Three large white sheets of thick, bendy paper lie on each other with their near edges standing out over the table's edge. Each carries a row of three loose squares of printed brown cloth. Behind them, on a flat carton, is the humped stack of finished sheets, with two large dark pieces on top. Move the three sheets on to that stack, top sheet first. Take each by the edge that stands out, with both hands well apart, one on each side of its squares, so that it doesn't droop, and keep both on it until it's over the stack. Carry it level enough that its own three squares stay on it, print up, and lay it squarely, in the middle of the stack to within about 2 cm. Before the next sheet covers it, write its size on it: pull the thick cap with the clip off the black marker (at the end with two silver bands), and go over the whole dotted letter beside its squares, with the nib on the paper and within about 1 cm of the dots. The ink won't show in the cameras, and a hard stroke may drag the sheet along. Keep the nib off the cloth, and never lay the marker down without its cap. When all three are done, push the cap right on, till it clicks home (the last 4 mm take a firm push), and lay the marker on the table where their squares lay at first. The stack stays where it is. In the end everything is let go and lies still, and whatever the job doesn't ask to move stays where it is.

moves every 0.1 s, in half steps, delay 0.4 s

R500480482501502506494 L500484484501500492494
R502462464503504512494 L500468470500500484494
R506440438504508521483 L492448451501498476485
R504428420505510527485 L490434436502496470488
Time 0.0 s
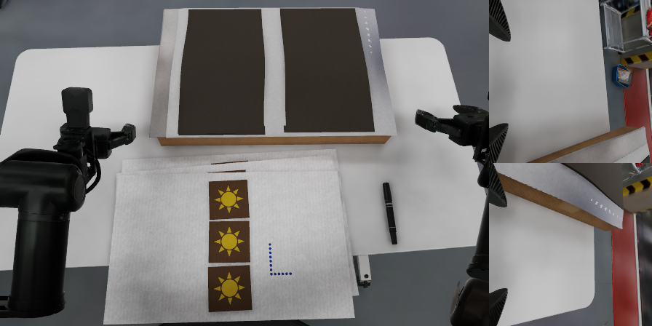C569 R617704367480564574598511517097e590639247 L419708359494571570600509500097e421656233

R497440423505510525479 L489444438503496474481
R488462430504510521485 L494460449503496478486e483504458
R478472435504508521491 L500470450501498478491e483502462
R489482456503504512500 L488482466499498488500
R483492458501506512495 L496486465499498488495
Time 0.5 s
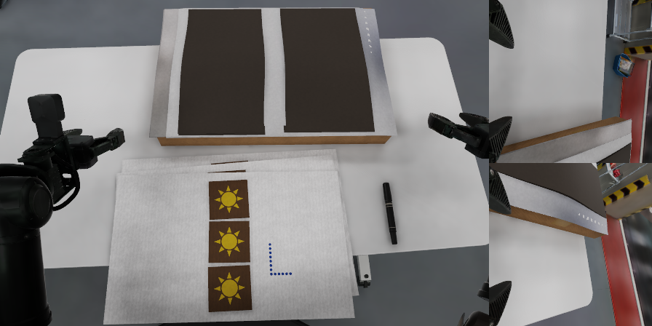C569 R616692357474559576596526513084e591644237 L420699349506571570600492499084e419657228

R466494447502506518495 L512486453500500482495
R461498437504508521500 L509484445500498480500e494502449
R477500455503506512500 L503492462502498486500e483498460
R475504457501504512495 L495500461499496488495
R464502449502506516495 L512500449500498482495
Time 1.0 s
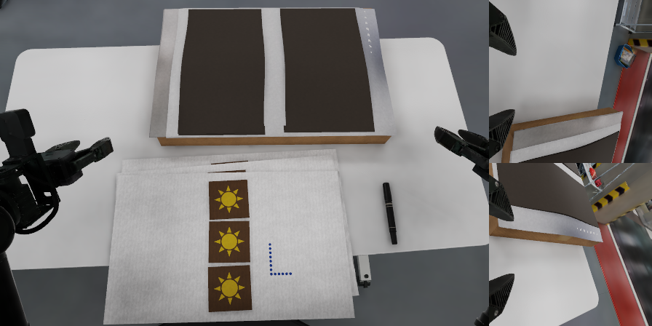C569 R611685342470552580591542507068e587651224 L421691338518568571596474500069e418658219

R457508438502508518500 L515498441500498480500e498496435
R471506458503504512500e478510453 L507502457500498486500e482490447
R471506458503504512495e482506451 L501508456497498488495
R468506446500506514500 L513506445500500482495
R459510437500508518500 L518506438500498480500e495484423
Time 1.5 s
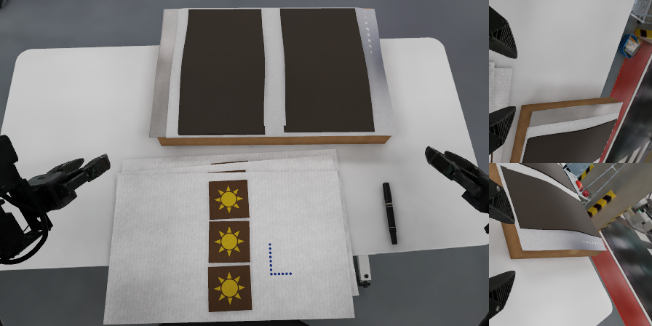C569 R603685329467546582584554504062e578657214 L425688326529563572591458501063e418658208

R473506458501506512500 L510508455497498488500e483480442
R471506456501504512495e476500449 L508512453497500490495
R462502447504506517500e472496436 L514506447500498482495
R462514433500508518500 L518508436498498480500
R475512455499506512500 L510506455497498488500e485472444
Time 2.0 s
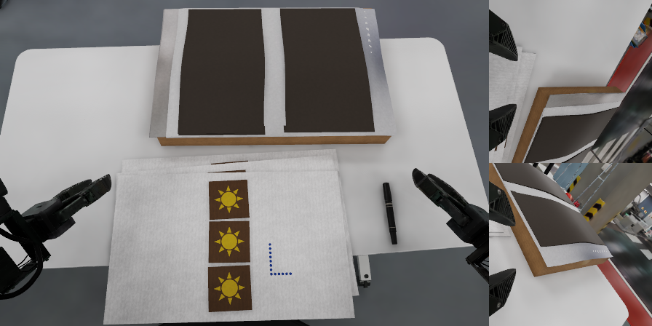C569 R594686317465540585576564501057e568659202 L429688314538558573583445501057e417656193

R475510457501504510495 L509504457499498488495e479464443
R464504447502506514500e501466405 L517510444498500482500
R456518430498506518500 L522512432497500477500
R472518448497502512500 L511506457499498488500
R470514452499502512495 L511506457499498488495e490462452
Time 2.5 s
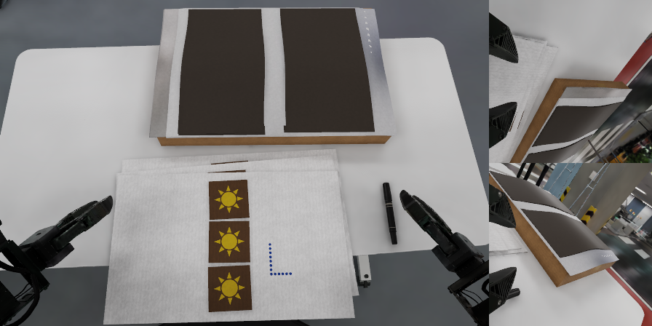C569 R585686306464533587567574500053e562658188 L432688303544551574575434501052e416651179

R462504449502506516500e502450422 L518502448500500482495e484452446
R454516434498506518500e501440413 L521514430496500479500
R466518449497502512500 L514512453498500486500
R465514453499502512495 L512510455498498486495e492464467
R460504449502506516500e494450447 L516504448500498482495e489454460
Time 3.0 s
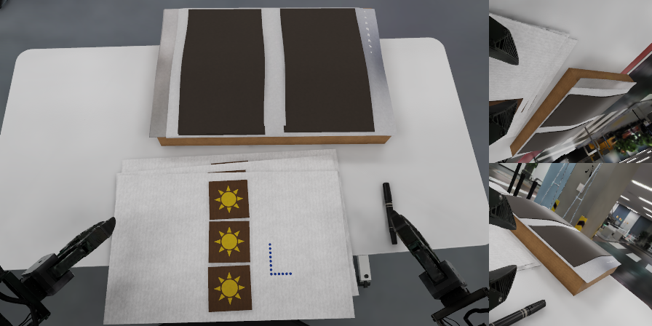C569 R577686295464525590557582499047e561650170 L436688291551543574564423500046e417643167

R451510436500506520500e497438439 L523512430496500479500
R464512451499502512500 L514512453496500487500
R465510453499502512495 L512510455497498488495
R462506447502506516500e494456465 L516504448500498482500e489458474
R453510438500506520500e499448462 L520510436496498479500e481452474
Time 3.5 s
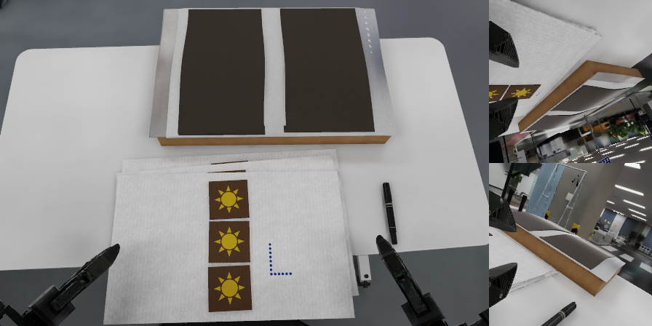C569 R568687282466519592545589498042e559638155 L441689278558534574550414500040e416633157

R463514453496502514500 L516512452496502485500
R467512456499504512495 L516512454498500486495
R464508447502506516500e496466479 L516510450500500482495
R456516434500506520500e499462478 L520518438496498479500e489474489
R467514454499502512500 L511514459498498486500e478476495
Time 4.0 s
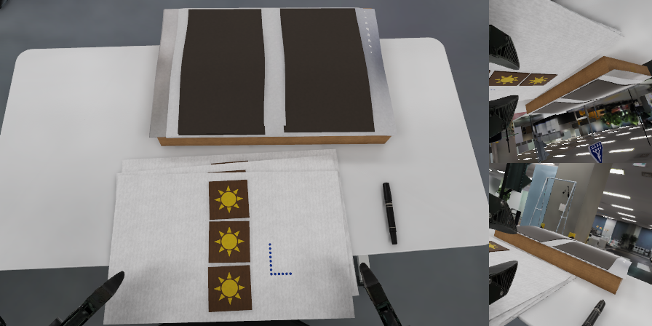C569 R559689270467514593533594498037e558627146 L445690266562525575537407501035e415625151

R469520458498504514500 L514518455498500486500
R466520449502506516500e507486493 L514520451500500482500
R461528443500508518500e513486494 L517528446498500480500
R467524456498502514500 L511520463498498486500e489498505
R476522467499502512500 L507518473497498490500e485500506
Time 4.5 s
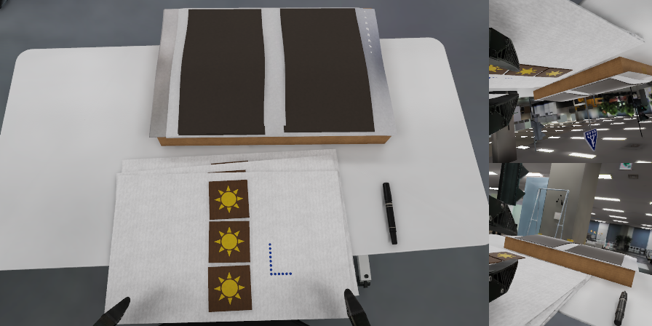C569 R551690258469508595521598499033e557621142 L449692255564515575523403500031e414621148

R484520470501504510500 L510518469499500490500
R483520474501504510500e528506505 L510520471499500490500
R486518480501502508500e539506507 L506516481499500492500
R480516481499498506500 L504512484499500494500
R488512486 L504510486501500494500e487504508
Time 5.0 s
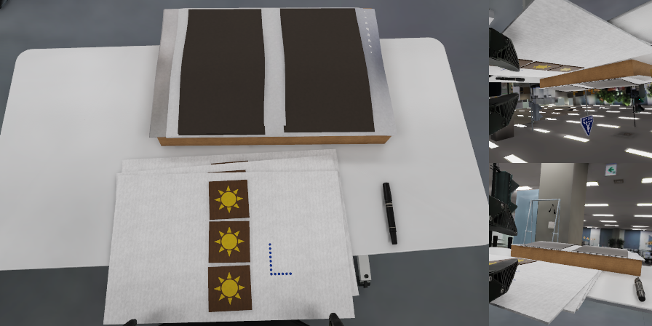C569 R544695248473503596509600499033e557619141 L451696245565506575510400500031e413621149

R493510489500502504500e527504507 L503510488e485502508
R493508489e537506509 L505508489499500496500
R486510486501498504500 L505506491499500494500
R489510489501500506500 L503508490
R495508493e525506509 L501506494
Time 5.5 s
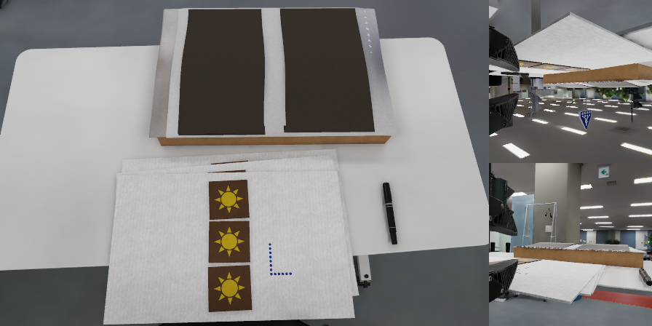C569 R541698243475501597503600500033e561620142 L453699240566502575503400500031e413623150

R496502498e527502507 L500502498
R494500497
R498500500
hold
hold
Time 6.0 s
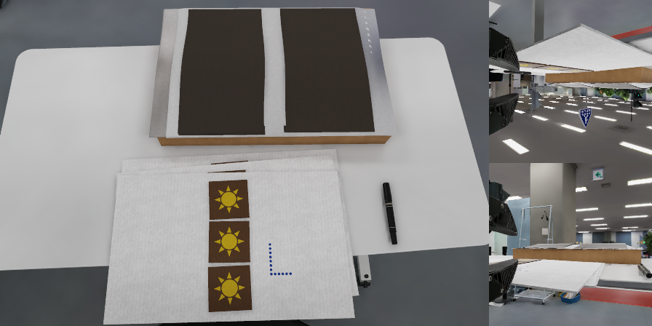C569 R540700241476500597500600500033e566622144 L453700238566501575500400501031e412624151

R502516502 L500516502
R501532504 L501530504
R501546508500500500494 L503544508
R499546510500500500494e512542532 L503546508
R499542510e518538530 L501542508
R493524505 L501526506
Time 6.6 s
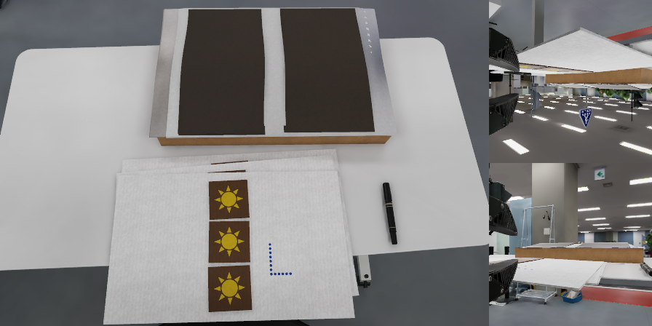C569 R540702241475500597500600500033e568623145 L453702238566501575501400500031e412625152

R497516510 L501516512500500498492
R500514514 L500514516500500498492
R500514516 L502514516500500498494
R496512514e516514518 L501510510
R497508512500500502493e520510517 L501506510e489504511
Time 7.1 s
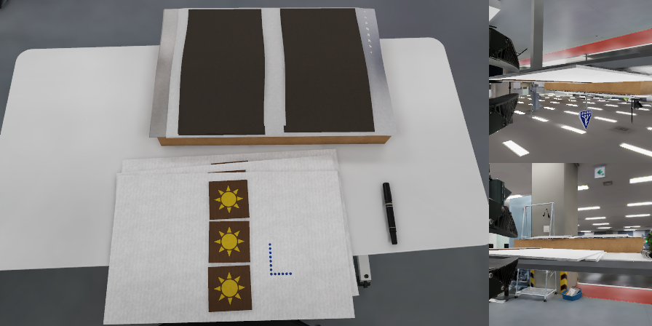C569 R540711243475500597500600500028e570631151 L453711240566501575500400500030e413632157

R494504513500498500493 L501504512e487502508
R498504514500500500494 L502504514
R500502514 L500502514
R499502510 L499502510
R498502504498500500480e513502506 L500500504500500500476
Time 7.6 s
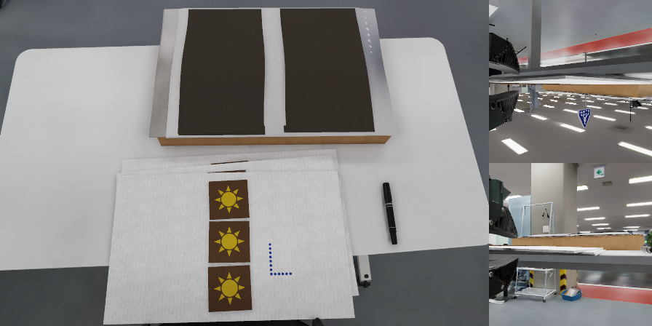C569 R540713246476499597500600501026e572634154 L453713243565500576499400500023e413635160

R498500502498500500480e513500506 L500500500500500500476
R496498500500498500487 L500500500500500500484
hold
hold
hold
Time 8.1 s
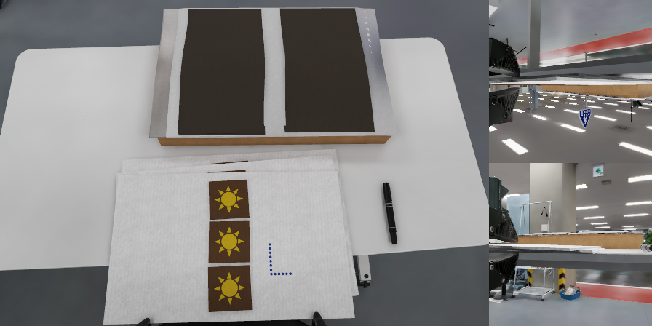C569 R540714248476500597500600500009e573635155 L454714245566500575500400500009e412636161

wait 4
R500478500 L500478500
R500454500 L500456500
R500424498 L500424498
R500404496 L500404496
R503396506 L503396506
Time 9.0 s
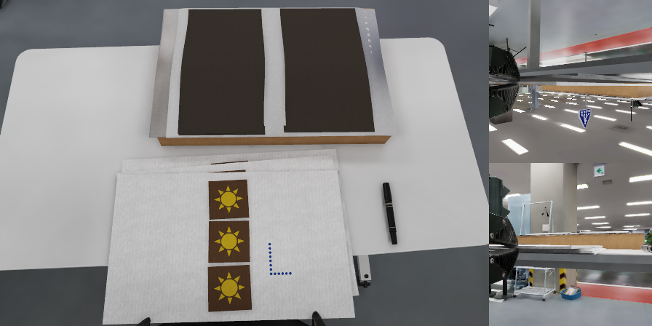C569 R540713249476500597500600500003e574634155 L453713246566500575500400500003e411635161

R506400517 L508400517
R512424538 L511424540
R514450552 L516450552
R515460558 L515460558
R516472564 L516472566
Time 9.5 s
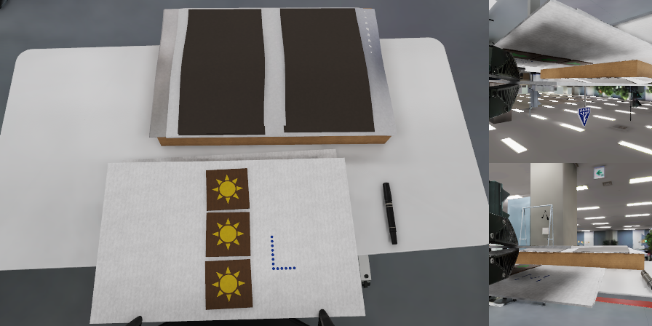C569 R540693250476501597500600499003e580622148 L454693247566500576500400501003e408623153

R516486570 L518486571
R517490575e502534520 L519490575e511550528
R511490546e497522512 L513490546e510532515
R511490546 L512490548
R515498560 L515496562
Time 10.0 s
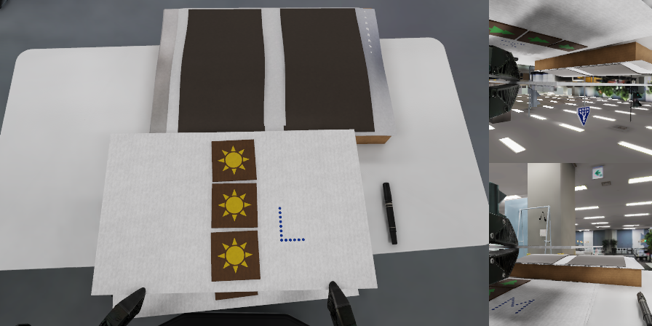C569 R543683264476501597500600499003e586618149 L457684261566501575500400501003e407623153

R517492575 L519492575
R511494546 L513494546
R511494546 L513494546
R515500558 L515498558
R517494573 L519492573
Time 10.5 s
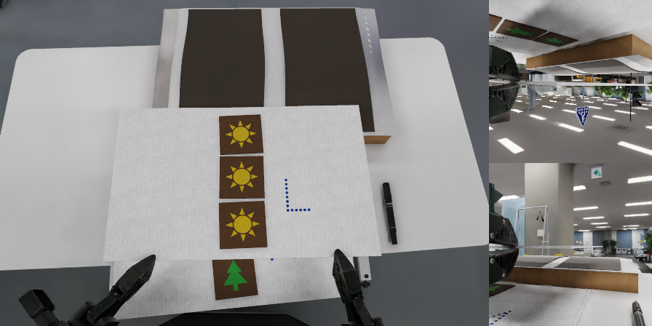C569 R547683278476501597500600499003e587625155 L461683276566501575500400501003e408632160

R511494546 L513494546
R511494546e495526524 L513492546
R515500560e496532532 L517498560
R519494575 L521492575
R511494546 L513492546
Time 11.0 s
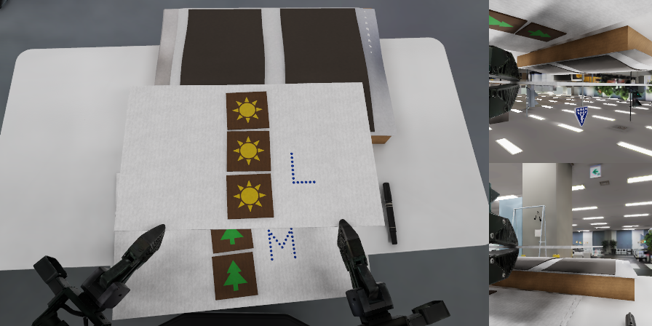C569 R550682292476500597500600500003e589632162 L464683289566500575500400500003e408641169

R511494546 L513492546
R515500560 L517498558
R519492575 L521492573
R513492546 L515492546
R511494546502502500498 L515492546
